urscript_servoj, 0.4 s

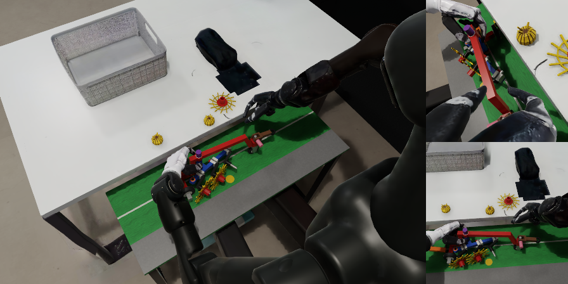R joints -87 -29 115 4 102 17 -37, 490 -40 58, 1 72 -69, 87 -34 -34, 27, tips 1 88 168, -1 134 183, -14 93 121, -32 100 124, -51 106 119. L joints -23 17 -1 13 36 0 -45, 463 139 -30, -10 -71 -70, 99 -14 0, 19, tips -3 103 162, -4 147 168, 12 111 112, 28 109 113, 48 110 110. Camera -14 345 882, 48 -26 -84, -47 -88 0
servoj([-1.5243, -0.5125, 2.0088, 0.0667, 1.7860, 0.3020, -0.6474]) # right
rq_move(181) # right
set_thumb([0.001, 0.088, 0.168]) # right
set_index([-0.001, 0.134, 0.183]) # right
set_middle([-0.014, 0.093, 0.121]) # right
set_ring([-0.032, 0.100, 0.124]) # right
set_little([-0.051, 0.106, 0.119]) # right
servoj([-0.4030, 0.3003, -0.0261, 0.2295, 0.6332, -0.0038, -0.7785]) # left
rq_move(203) # left
set_thumb([-0.003, 0.103, 0.162]) # left
set_index([-0.004, 0.147, 0.168]) # left
set_middle([0.012, 0.111, 0.112]) # left
set_ring([0.028, 0.109, 0.113]) # left
set_little([0.048, 0.110, 0.110]) # left

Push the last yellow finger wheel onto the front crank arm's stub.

servoj([-1.5406, -0.3161, 2.2042, 0.6469, 1.4305, 0.2409, -0.2650]) # right
rq_move(164) # right
set_thumb([0.001, 0.088, 0.167]) # right
set_index([-0.001, 0.133, 0.183]) # right
servoj([-0.4032, 0.3003, -0.0261, 0.2300, 0.6341, -0.0060, -0.7778]) # left
rq_move(255) # left
